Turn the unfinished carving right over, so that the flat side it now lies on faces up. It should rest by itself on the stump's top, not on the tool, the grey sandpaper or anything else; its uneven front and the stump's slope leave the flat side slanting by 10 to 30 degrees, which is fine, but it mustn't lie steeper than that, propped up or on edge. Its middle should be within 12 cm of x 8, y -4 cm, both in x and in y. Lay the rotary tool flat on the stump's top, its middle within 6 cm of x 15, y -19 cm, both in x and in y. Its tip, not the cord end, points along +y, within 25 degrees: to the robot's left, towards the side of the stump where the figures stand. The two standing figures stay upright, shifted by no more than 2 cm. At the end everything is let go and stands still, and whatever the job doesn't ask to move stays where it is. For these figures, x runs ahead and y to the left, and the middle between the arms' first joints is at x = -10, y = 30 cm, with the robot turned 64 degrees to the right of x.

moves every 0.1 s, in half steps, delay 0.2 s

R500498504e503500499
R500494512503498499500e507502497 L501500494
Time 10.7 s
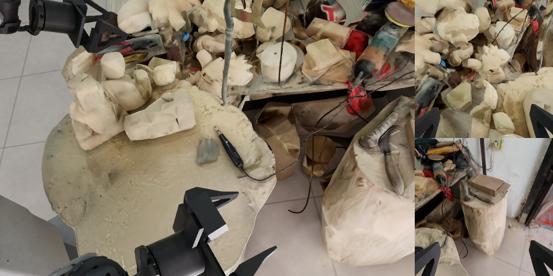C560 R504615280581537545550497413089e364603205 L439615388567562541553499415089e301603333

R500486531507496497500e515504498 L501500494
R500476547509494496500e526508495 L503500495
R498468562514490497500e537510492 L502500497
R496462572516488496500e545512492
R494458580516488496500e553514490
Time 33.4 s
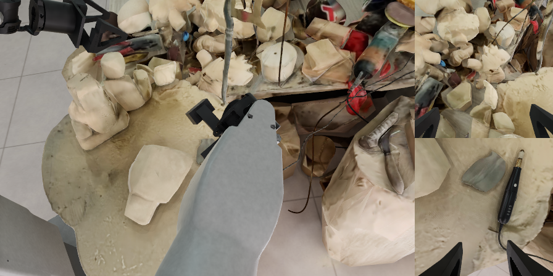C560 R498646320479594526582503557044e471583204 L439615388567562541553499415089e301603333

R512504519500508504500
R499492509
R500494504
R501496503
R501496503
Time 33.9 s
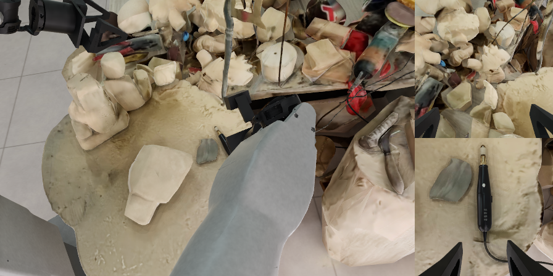C560 R502651325472592527589514543044e470586213 L439615388567562541553499415089e301603333

R501496503
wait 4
R491518511
R482538522500498500500
R474548528
R473544526501496503500
R481530516
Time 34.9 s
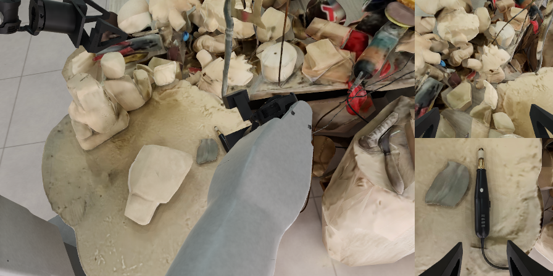C560 R500655328473592527589513544044e469587216 L439615388567562541553499415089e301603333

R490528508
R491526507
R492526505
R492518505
R492516505
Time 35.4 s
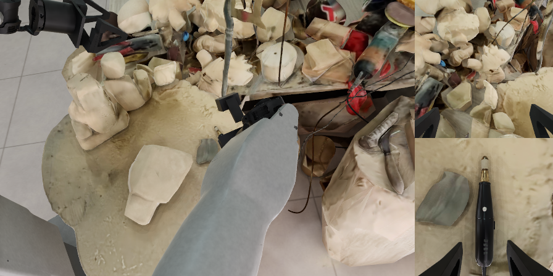C560 R497661331472592527588514546044e467589220 L439615388567562541553499415089e301603333

R493516503
R493520503
R491522504
R491520504
R492512502500500500460
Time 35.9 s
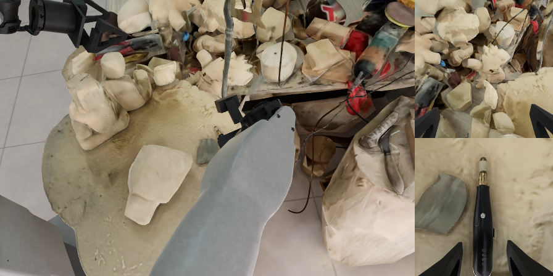C560 R496664332472592527588514546044e466590221 L439615388567562541553499415089e301603333

R496508500500500500460
R498506499500500500471
R498504499500500500480
R498504499500500500480
R498504499500500500480
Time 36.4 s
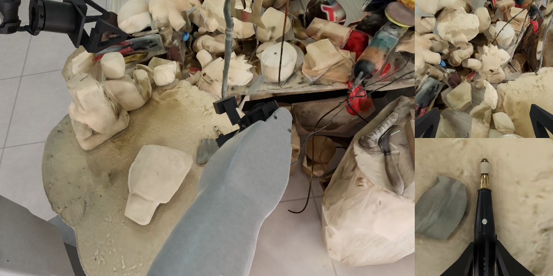C560 R496665332471592527588514546021e466590222 L439615388567562541553499415089e301603333

R498504499
R498504499
R498504499
R498504499
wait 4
R498474499
R499446502500498500490
R496448514503478502490
R503460525507462504490
R518470544508454502490
R513476552511448502490
R508478556511446502490
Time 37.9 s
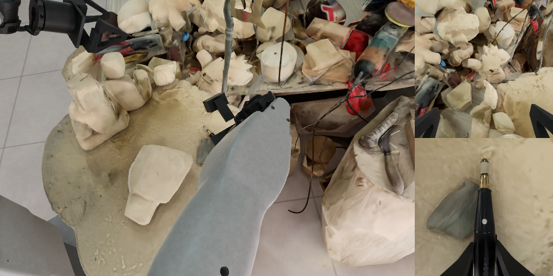C560 R493661334463591521575516565021e470588227 L439615388567562541553499415089e301603333

R501480552510446503490e529468583
R501482552508446502490e526464588
R509480552508446502490
R509478555510448503490
R505480554510448503490
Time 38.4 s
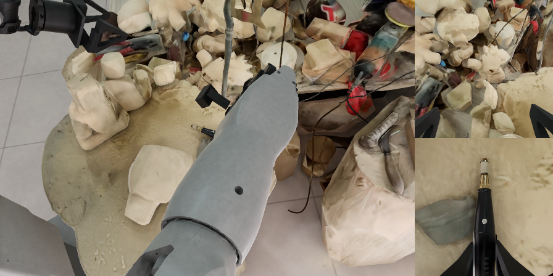C560 R491663343453588505533512594021e474582245 L439615388567562541553499415089e301603333

R501488545506458501490
R502496536504468500490e501470568
R504504521502482501490e504476544
R512504514
R515506509
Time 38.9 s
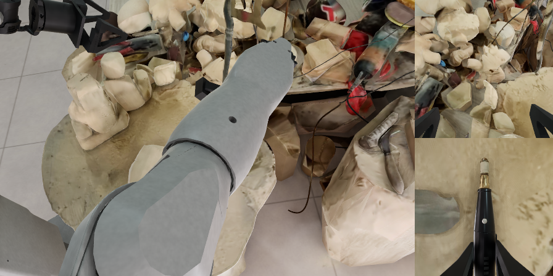C560 R489665351451587493499508600021e473578263 L439615388567562541553499415089e301603333

R511510504
R507506504
R505500503
R504498500
R504500500
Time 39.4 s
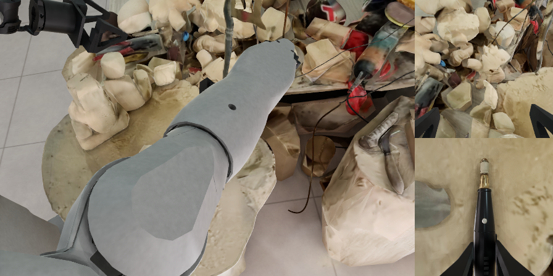C560 R492666353450587494500507600021e472576267 L439615388567562541553499415089e301603333

R504500500
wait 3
R503500499501500498525
R503500499501500498525
R500498500500500500521
R499494497499500502505
R501494498
hold
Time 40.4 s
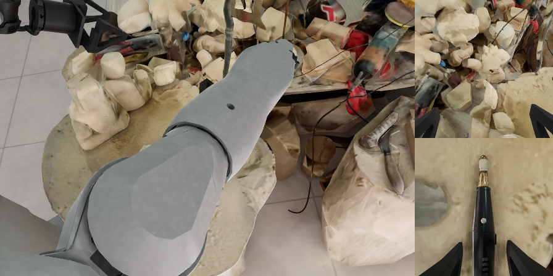C560 R492667353452587494500507600044e472576267 L439615388567562541553499415089e301603333

hold
R514462504
R527426505
R543406507
R555400510
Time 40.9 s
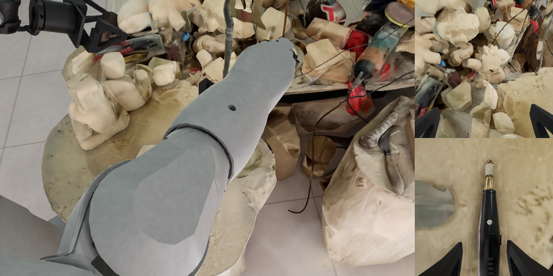C560 R492662352450587493500508600044e475574266 L439615388567562541553499415089e301603333

R551402508e552442487
R543408507e551438489
R534438506
R520470505
R503496499
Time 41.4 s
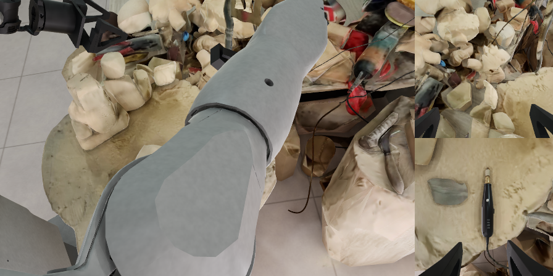C560 R503640354451587494500507600044e484566262 L439615388567562541553499415089e301603333

R493510496
R495508497
hold
hold
hold
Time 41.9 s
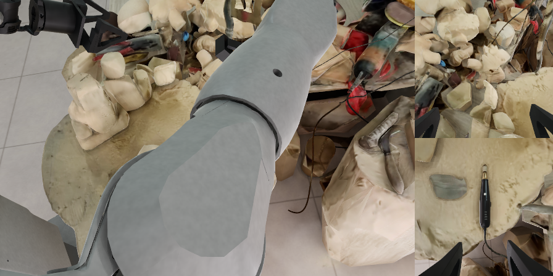C560 R503639354451587495501506600044e485564262 L439615388567562541553499415089e301603333

hold
hold
hold
hold
hold
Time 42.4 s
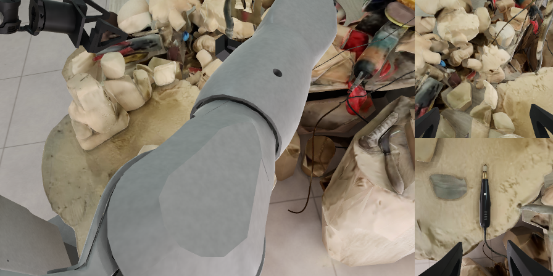C560 R503639354451587495501506600044e485564262 L439615388567562541553499415089e301603333

hold
hold
hold
hold
hold
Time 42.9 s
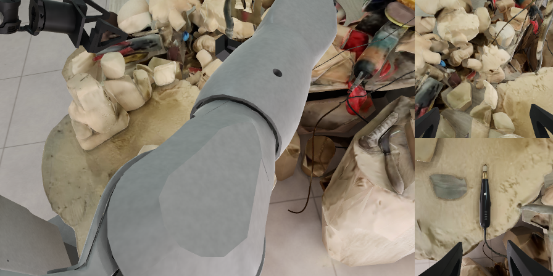C560 R503639354451587495501506600044e485564262 L439615388567562541553499415089e301603333

done
